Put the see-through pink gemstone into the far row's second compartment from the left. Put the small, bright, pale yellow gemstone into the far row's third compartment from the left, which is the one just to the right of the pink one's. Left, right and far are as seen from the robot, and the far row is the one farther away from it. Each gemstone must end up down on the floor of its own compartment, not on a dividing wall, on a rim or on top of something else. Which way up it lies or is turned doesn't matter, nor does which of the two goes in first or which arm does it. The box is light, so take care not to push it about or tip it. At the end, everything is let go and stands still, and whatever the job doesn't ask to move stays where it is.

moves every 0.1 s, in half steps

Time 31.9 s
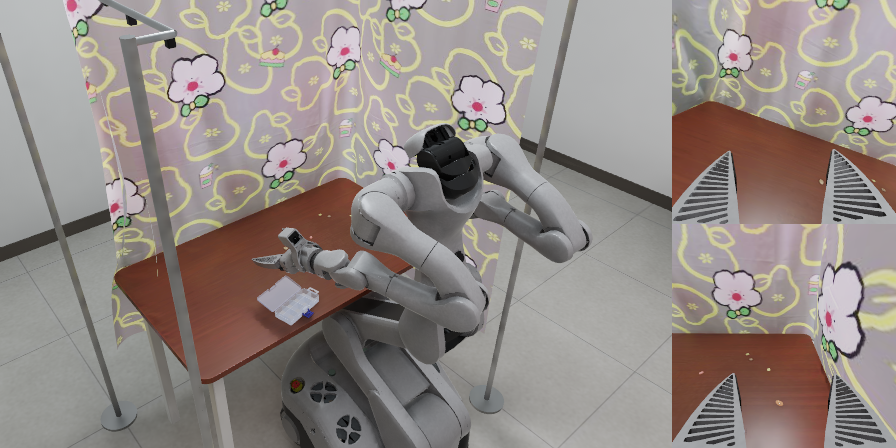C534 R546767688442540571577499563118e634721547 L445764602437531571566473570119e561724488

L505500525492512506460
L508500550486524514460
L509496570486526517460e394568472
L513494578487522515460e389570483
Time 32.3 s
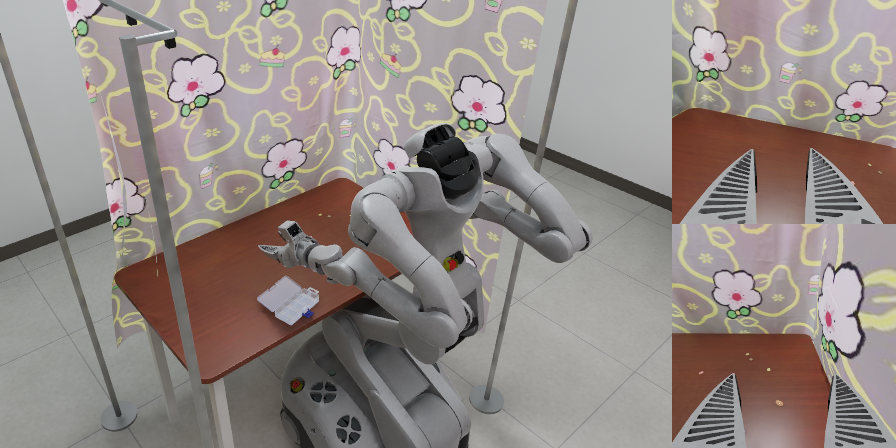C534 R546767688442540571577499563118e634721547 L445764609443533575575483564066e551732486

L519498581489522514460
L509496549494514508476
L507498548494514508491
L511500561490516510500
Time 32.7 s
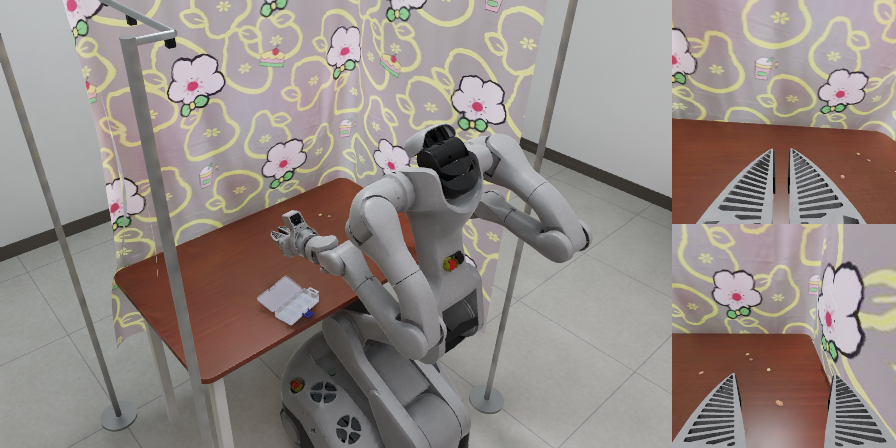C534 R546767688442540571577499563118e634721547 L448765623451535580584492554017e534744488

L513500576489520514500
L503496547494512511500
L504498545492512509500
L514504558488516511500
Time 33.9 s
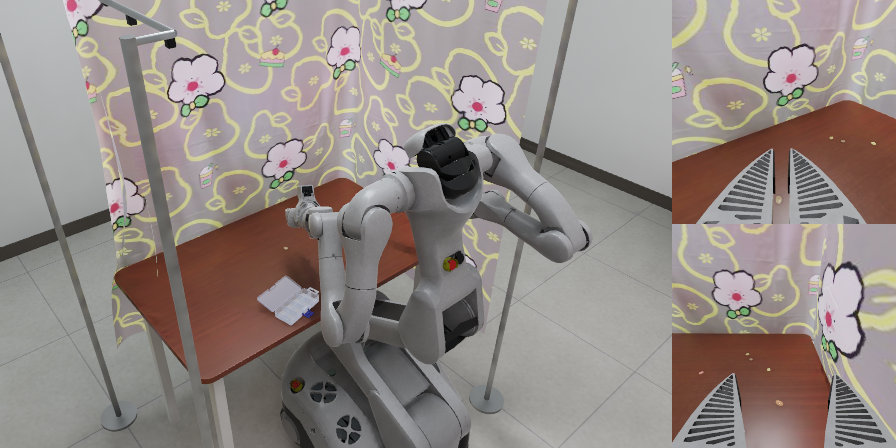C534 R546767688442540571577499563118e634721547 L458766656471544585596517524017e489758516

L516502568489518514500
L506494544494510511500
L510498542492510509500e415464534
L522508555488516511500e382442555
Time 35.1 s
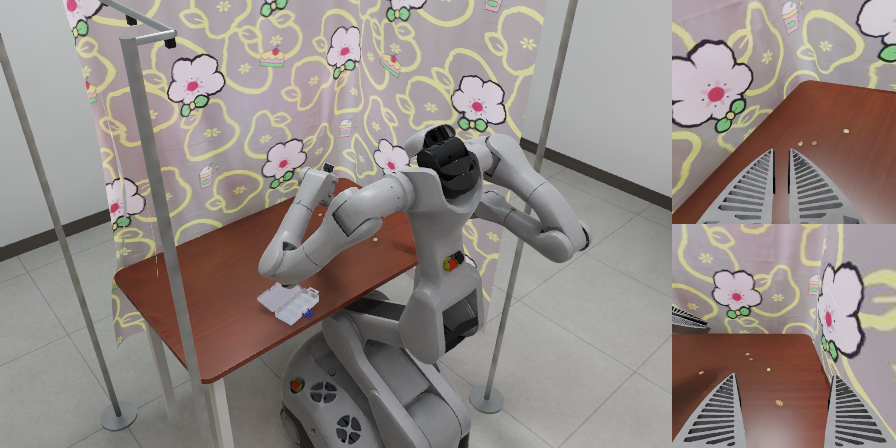C534 R546767688442540571577499563118e634721547 L474771689489558581591539484017e451733556

L524494556490518512500
L535504558487522515500e470410587
L524496549491518514500e472414568
L513486553494518513500
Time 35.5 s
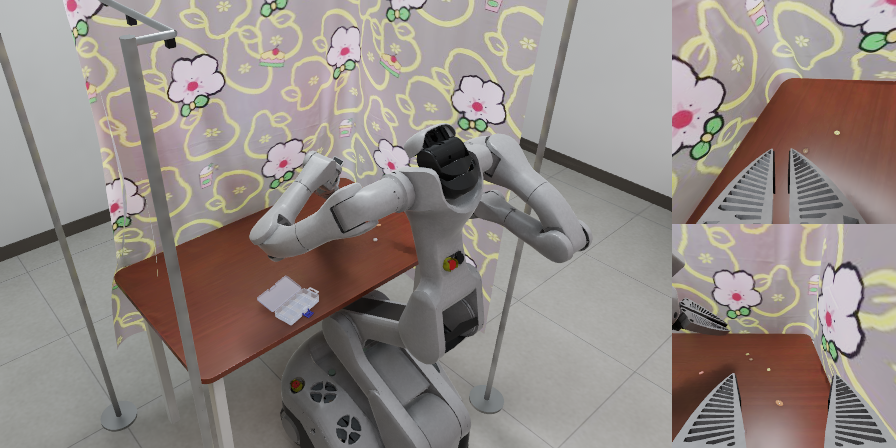C534 R546767688442540571577499563118e634721547 L482774698496565576583544467017e446719571

L533502554487524515500
L517492545493516512500
L520488545494516513500e506414559
L534510544487524515500e517396574
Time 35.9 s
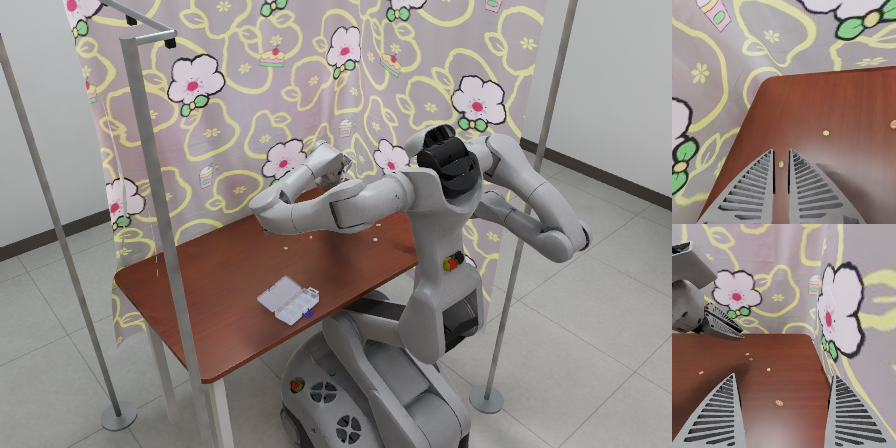C534 R546767688442540571577499563118e634721547 L489779705501572569573547450017e448704584

L533498554486528517500
L529494555489528519500
L531502547488528518500
L532508542488530518500
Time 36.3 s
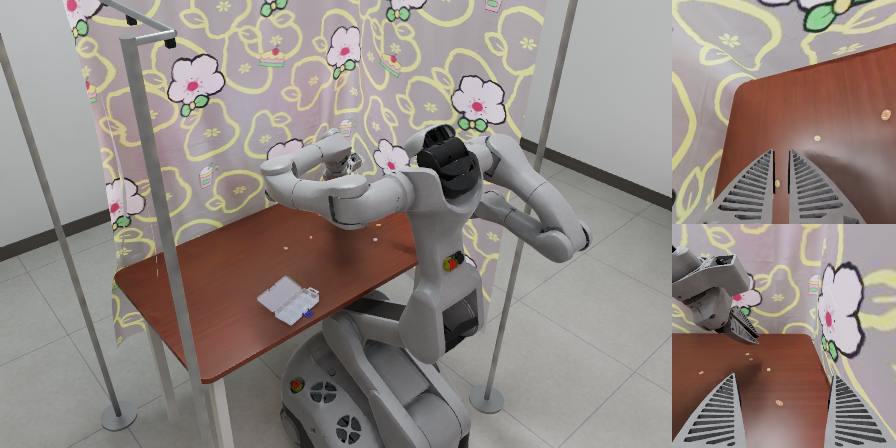C534 R546767688442540571577499563118e634721547 L496783714505580559555547431017e457687599

L528510539486530520500
L527512533485530518500
L525514529486530517500
L521518525486530517500
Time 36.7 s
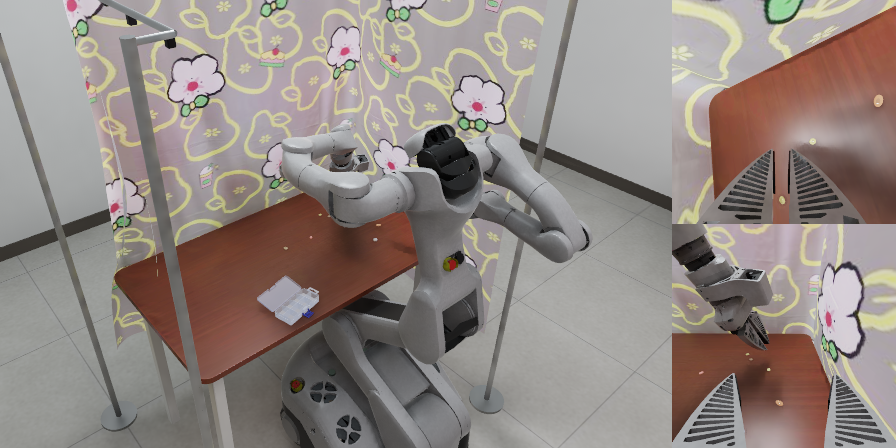C534 R546767688442540571577499563118e634721547 L500788719506588547533543416017e471678609

L514508517493518512500
L511506515494516511500
L505520507490518512500
L508516509491518511500
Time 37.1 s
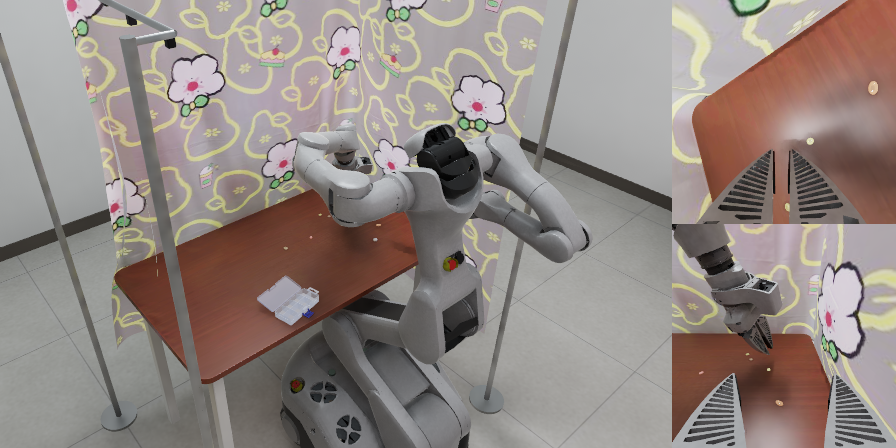C534 R546767688442540571577499563118e634721547 L502792721504591540519539410017e482677613

L509506508495510506500
L503506505496508505500
L499510502495510506500
L500512503495510506500
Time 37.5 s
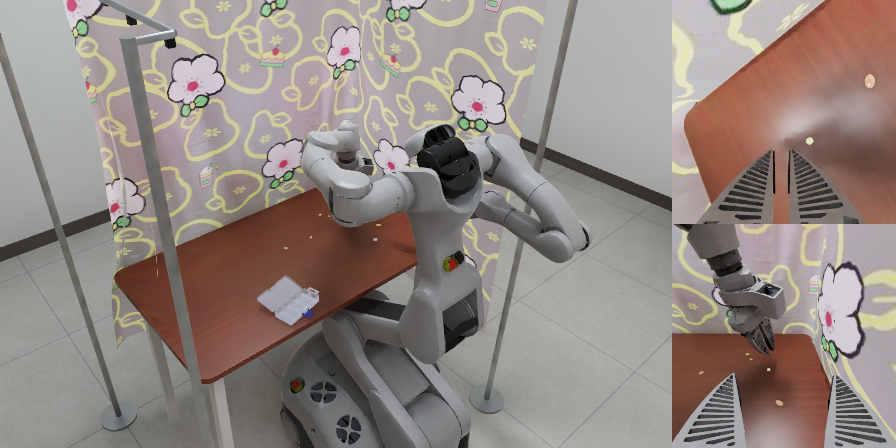C534 R546767688442540571577499563118e634721547 L503793722503593537512536408017e488678615

L503514503496510505500
L503514500496508505500e517520504
L501514498493508505500
L505514497495506503500
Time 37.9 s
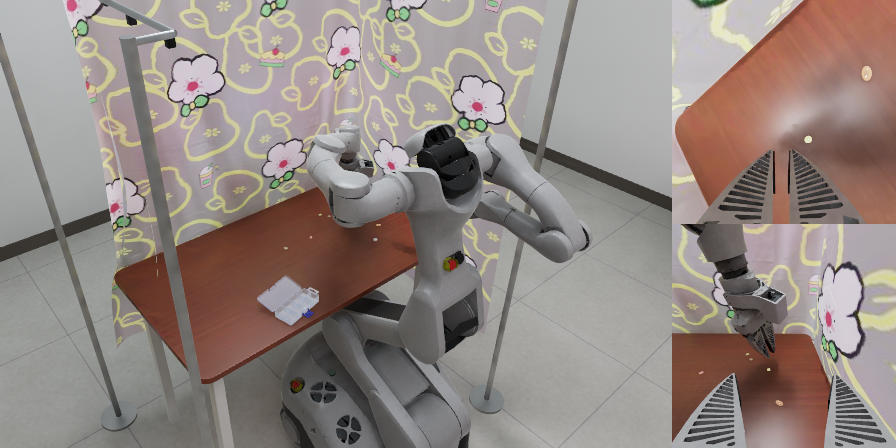C534 R546767688442540571577499563118e634721547 L503795722502594533505533406017e492681616

L506508499
L501504498
hold
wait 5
L503504500500500500494
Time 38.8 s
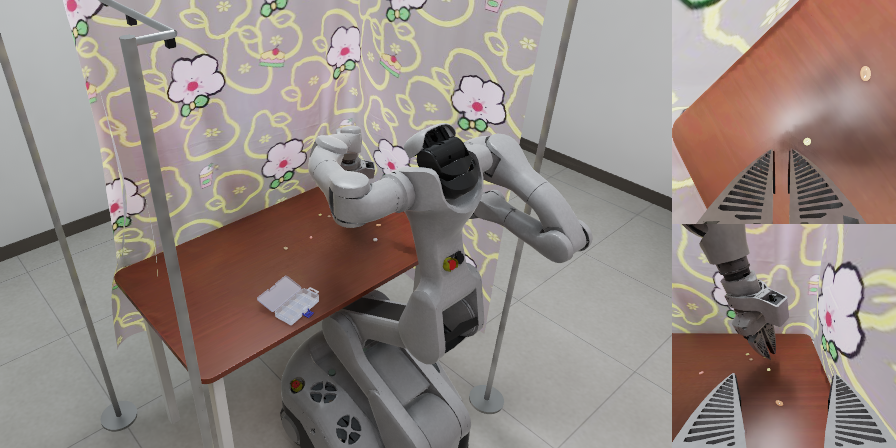C534 R546767688442540571577499563118e634721547 L503796722501594533504533406016e494681616

L507506498500500500494
L510508498
L507506498
L507506498
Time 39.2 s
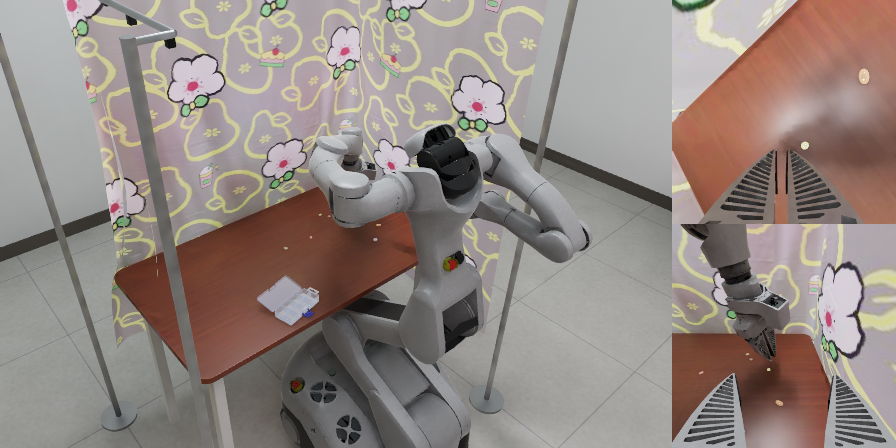C534 R546767688442540571577499563118e634721547 L505797722502594533504533406011e494682616

L508506499
L510508498
L506504499e493514499
L507506498e491516498
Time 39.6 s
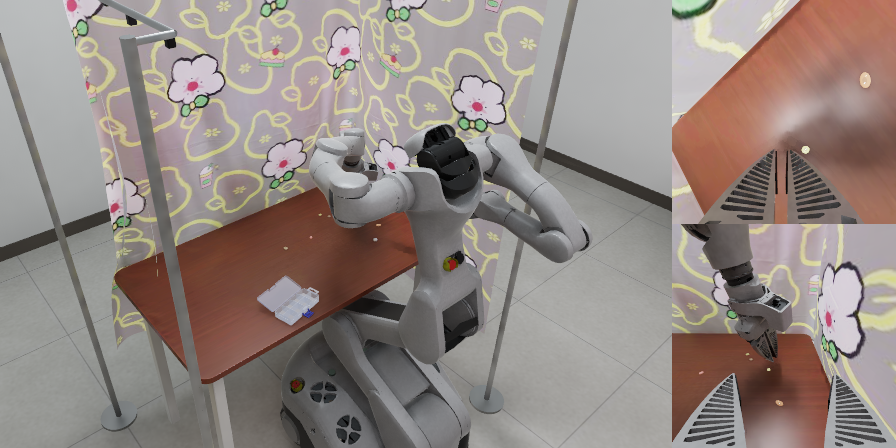C534 R546767688442540571577499563118e634721547 L506798722501594534503534406011e494683616

L509514492
L509510495
L508504499
L504504501
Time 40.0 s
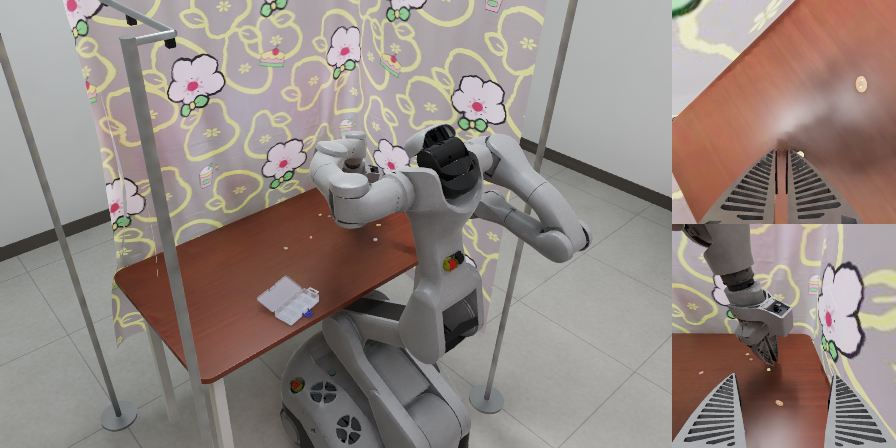C534 R546767688442540571577499563118e634721547 L508800721502594533504533406011e494685616

L502506501
L500506503
L500506503
L500506503e496514499
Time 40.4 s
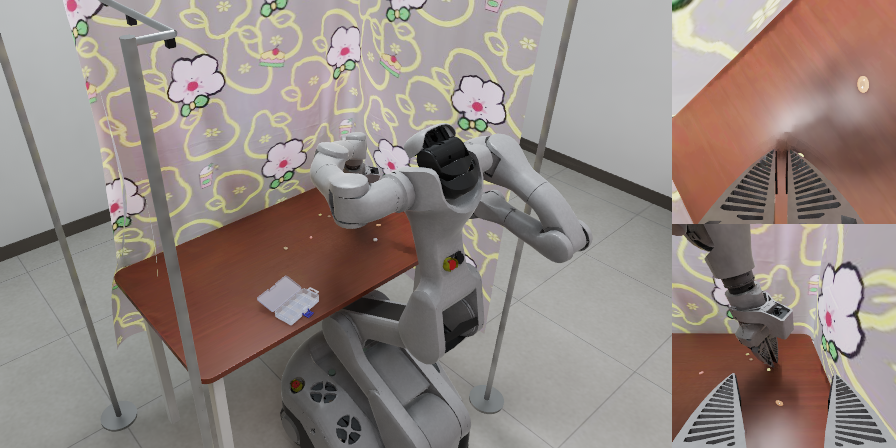C534 R546767688442540571577499563118e634721547 L508801721501594533504533406011e494686616

L500504503e493514499
L501510496
L498506499
L497504500
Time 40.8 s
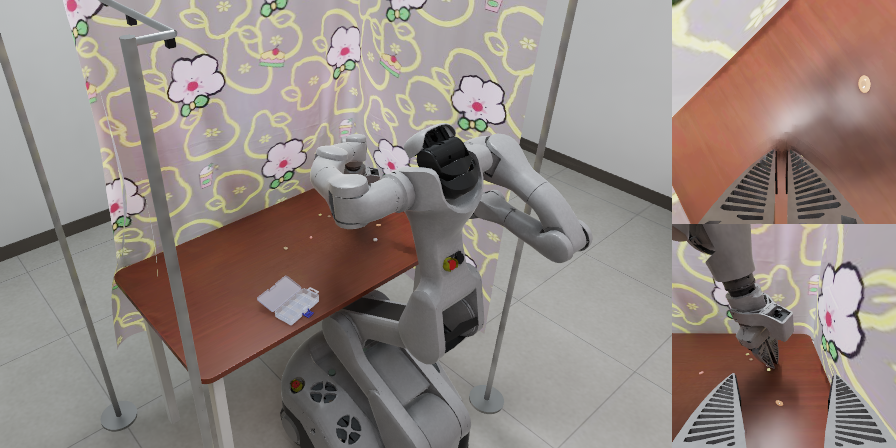C534 R546767688442540571577499563118e634721547 L508802721501594533504533406011e494688616

L499504502
L502504501
L500504503
L500500500
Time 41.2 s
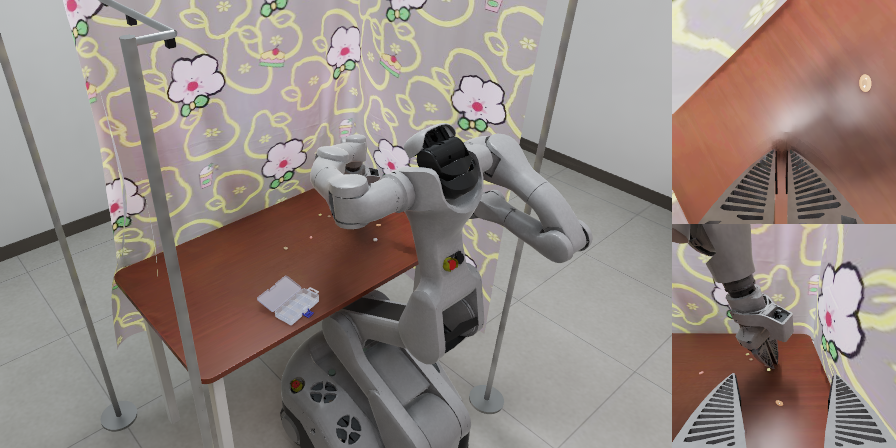C534 R546767688442540571577499563118e634721547 L508803721501594533504533406011e494688616

hold
L500498500
L500496500
L500494500
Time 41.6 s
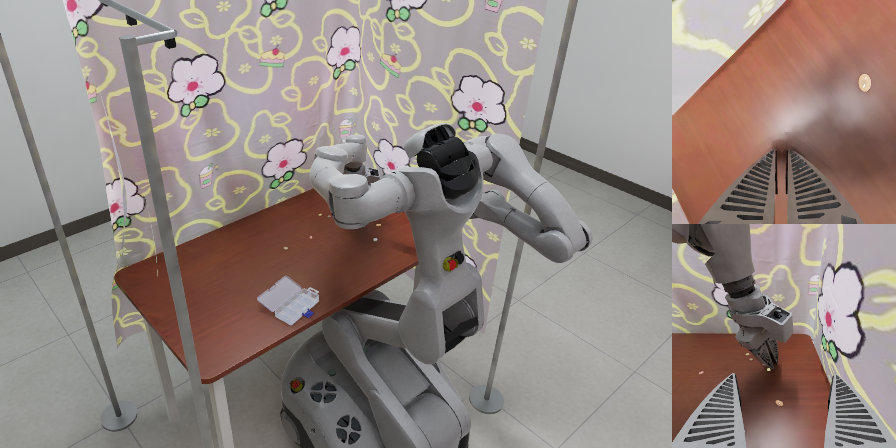C534 R546767688442540571577499563118e634721547 L508803721501594533504533406011e493688616

L500496500
hold
L499500502
L499500502
L500500500
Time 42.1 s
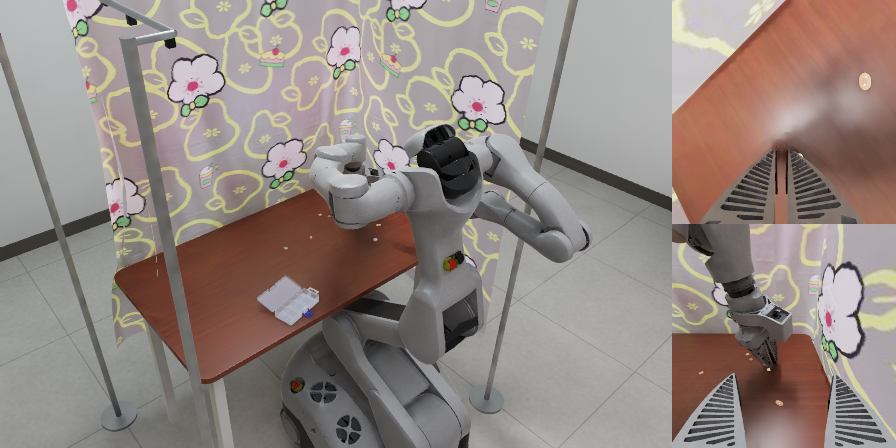C534 R546767688442540571577499563118e634721547 L507803721501594533504533406011e493688616

hold
hold
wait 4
L499498494
L500498490
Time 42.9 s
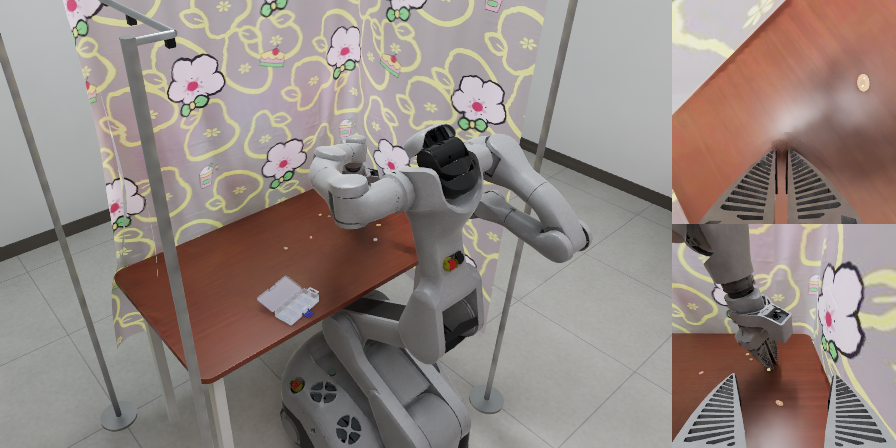C534 R546767688442540571577499563118e634721547 L508803720501594533504533406011e492688616

L500498482
L499498476
L497498472
L497498469
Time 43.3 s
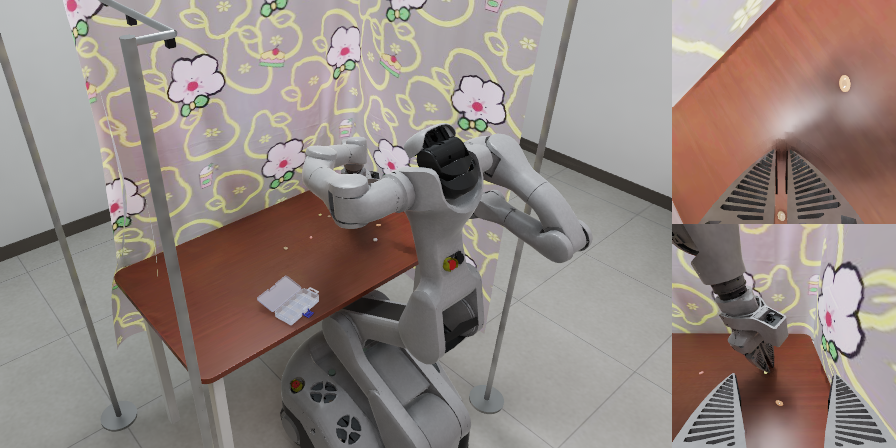C534 R546767688442540571577499563118e634721547 L508803715501594533504533406011e485687614

L497498469
L497500469
L498500467e466508488
L500500466e466508488
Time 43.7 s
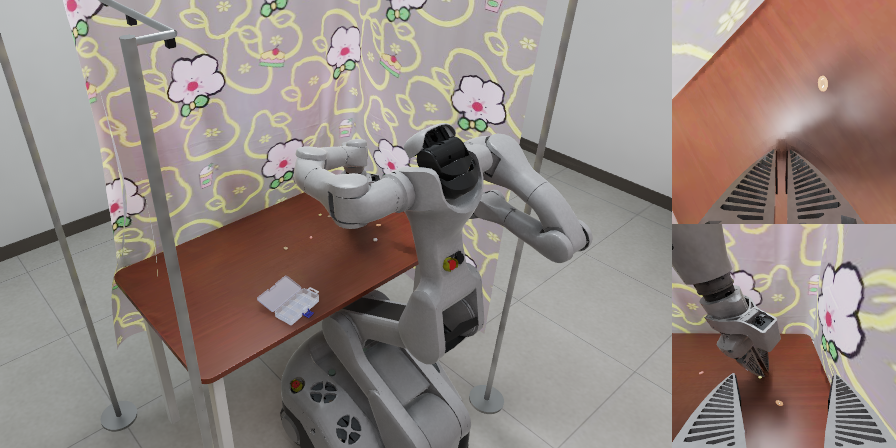C534 R546767688442540571577499563118e634721547 L508802710502594533504533406011e479686612

L497504466
L498502467
L498502467
L498504467
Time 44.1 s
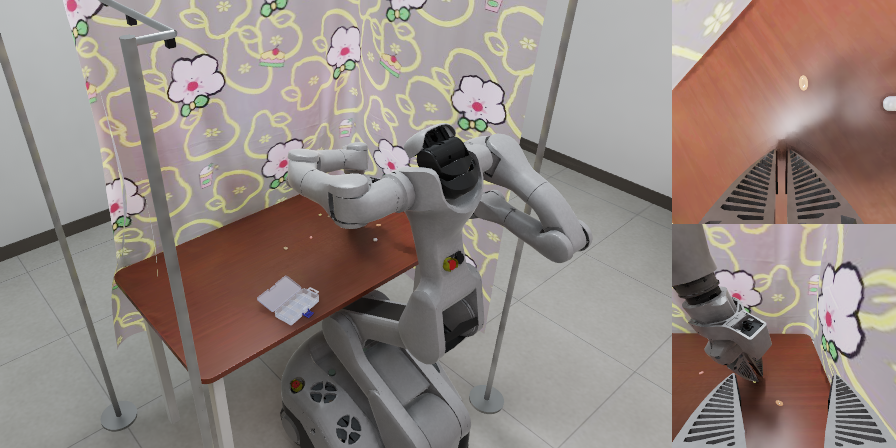C534 R546767688442540571577499563118e634721547 L508802703501594534504534406011e473686610

L499504470
L499504473
L499504479
L500504482
